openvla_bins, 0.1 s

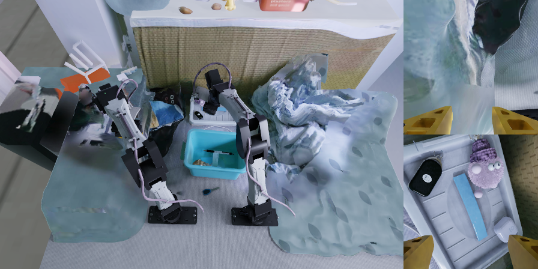R 47 -152 1095, -13 5 99, 36 -93 10, 63. L -275 9 895, 0 50 87, 99 10 -6, 32. Camera 994, 0 -51 -86

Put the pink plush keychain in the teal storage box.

126 124 132 128 127 131 189 128 128 128 128 128 128 89
